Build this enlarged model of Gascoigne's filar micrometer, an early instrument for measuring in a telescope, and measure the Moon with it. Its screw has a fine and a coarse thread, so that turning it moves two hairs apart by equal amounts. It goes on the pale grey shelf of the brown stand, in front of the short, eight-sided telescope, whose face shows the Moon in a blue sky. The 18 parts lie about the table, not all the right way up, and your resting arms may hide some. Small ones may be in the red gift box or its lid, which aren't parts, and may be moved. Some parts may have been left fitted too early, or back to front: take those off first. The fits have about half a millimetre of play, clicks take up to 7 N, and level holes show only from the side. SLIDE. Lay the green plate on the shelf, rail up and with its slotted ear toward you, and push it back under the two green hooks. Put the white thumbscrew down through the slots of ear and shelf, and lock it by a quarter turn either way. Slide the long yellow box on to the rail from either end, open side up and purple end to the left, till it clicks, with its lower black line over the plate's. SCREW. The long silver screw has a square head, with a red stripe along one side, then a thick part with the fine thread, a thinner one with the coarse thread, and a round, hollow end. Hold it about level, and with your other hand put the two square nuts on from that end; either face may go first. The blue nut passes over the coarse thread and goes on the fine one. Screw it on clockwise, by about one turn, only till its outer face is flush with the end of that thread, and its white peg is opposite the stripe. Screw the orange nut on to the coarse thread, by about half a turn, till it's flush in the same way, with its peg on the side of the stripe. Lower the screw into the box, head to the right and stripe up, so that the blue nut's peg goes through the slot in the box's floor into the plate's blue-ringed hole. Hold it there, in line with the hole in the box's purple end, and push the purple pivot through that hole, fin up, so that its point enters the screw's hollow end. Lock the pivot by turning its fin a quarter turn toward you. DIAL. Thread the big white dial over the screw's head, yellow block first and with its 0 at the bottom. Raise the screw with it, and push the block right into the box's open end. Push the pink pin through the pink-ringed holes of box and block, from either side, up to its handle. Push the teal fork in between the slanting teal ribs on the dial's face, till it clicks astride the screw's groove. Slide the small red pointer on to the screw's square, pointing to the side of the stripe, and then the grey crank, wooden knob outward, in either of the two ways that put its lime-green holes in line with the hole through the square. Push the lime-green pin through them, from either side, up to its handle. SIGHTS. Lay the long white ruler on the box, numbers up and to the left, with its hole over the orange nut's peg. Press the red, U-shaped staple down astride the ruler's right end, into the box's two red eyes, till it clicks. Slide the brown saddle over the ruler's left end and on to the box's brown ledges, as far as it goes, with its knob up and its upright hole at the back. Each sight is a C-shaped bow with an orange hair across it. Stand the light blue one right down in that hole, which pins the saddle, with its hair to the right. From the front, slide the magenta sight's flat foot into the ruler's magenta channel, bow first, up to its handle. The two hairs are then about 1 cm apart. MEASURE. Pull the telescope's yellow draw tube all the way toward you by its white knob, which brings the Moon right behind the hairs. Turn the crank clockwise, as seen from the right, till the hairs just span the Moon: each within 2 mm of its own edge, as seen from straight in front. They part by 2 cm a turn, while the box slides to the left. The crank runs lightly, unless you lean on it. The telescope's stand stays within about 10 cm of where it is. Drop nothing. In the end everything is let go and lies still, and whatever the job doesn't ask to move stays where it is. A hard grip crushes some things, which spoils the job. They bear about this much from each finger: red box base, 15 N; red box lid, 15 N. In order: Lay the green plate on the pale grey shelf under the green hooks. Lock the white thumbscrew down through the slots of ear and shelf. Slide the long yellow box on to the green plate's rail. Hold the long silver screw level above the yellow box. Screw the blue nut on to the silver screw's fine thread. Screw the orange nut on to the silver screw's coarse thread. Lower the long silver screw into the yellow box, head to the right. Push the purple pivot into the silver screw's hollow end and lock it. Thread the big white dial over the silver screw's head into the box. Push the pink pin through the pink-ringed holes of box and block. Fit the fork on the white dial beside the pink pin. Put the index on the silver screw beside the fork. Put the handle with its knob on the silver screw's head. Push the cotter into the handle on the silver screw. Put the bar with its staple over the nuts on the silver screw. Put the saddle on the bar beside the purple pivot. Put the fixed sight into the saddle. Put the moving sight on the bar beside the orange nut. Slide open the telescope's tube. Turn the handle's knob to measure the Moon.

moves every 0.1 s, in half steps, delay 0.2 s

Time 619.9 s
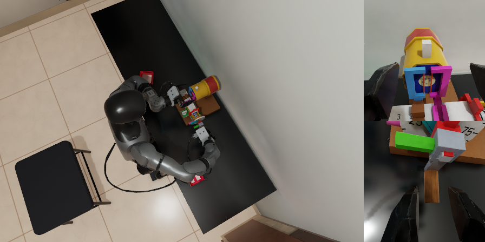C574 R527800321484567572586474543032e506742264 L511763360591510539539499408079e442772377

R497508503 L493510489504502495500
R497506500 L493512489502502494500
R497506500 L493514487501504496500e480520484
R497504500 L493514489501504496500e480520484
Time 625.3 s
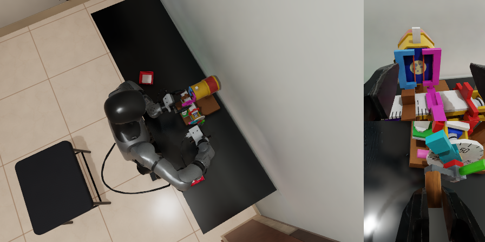C574 R519787318483569570586475545016e502730256 L508768355593494536536500407079e433778373

R529476521
R532478524
R532482524
R532492524
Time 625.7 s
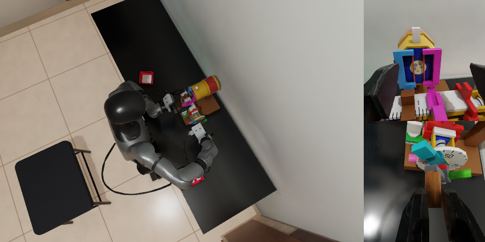C574 R522783320482569570585476546016e503730257 L508768355593494536536500407079e433778373

R528500520
R525502517
R521508515
R521512515
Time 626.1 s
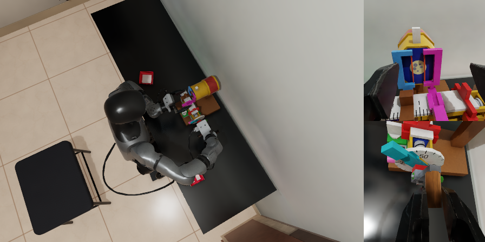C574 R528782324485568571586473544016e505731261 L508768355593494536536500407079e433778373

R521514515
R517518514
R516520513
R513518513
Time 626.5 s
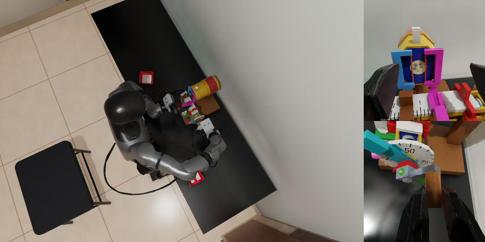C574 R532785326485569571586473543016e507734265 L508768355593494536536500407079e433778373

R508510509
R505510507
R503512505
R503516505
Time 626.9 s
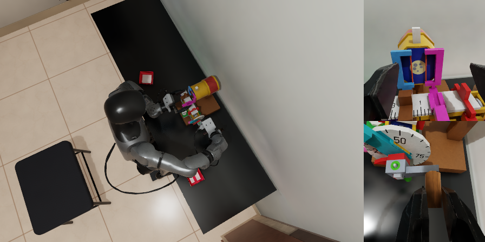C574 R534788327484569571586474544016e508738269 L508768355593494536536500407079e433778373

R503514505
R503512505
R502510504
R497510503
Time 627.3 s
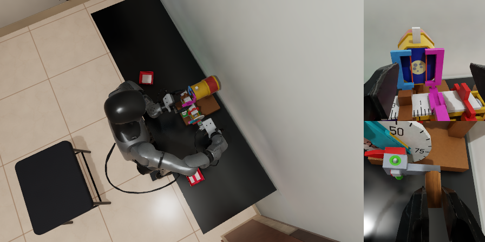C574 R534791328484569571586474544016e508740270 L508768355593494536536500407079e433778373

R497508503
R499510502
R497510503
R497510503
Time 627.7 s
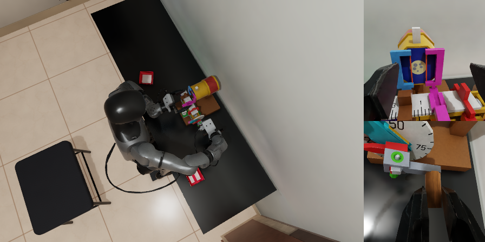C574 R534793328484569571586475544016e508742271 L508768355593494536536500407079e433778373

R499508502
R496510502
R499508502
R497508500
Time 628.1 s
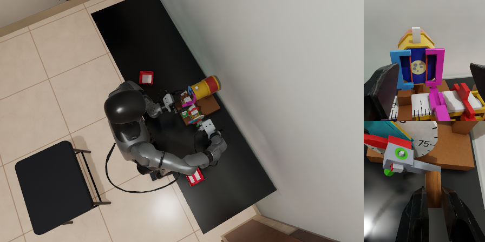C574 R534795328484568571586475544016e508743271 L508768355593494536536500407079e433778373

R496510502
R494510501
R494510501
R494508501
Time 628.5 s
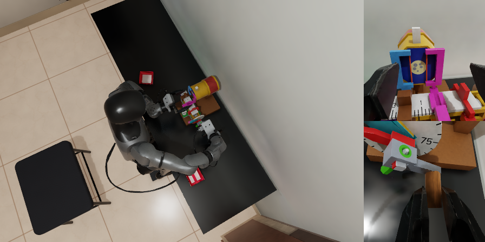C574 R533796328484568571586475544016e508743271 L508768355593494536536500407079e433778373

R497504500
hold
hold
hold
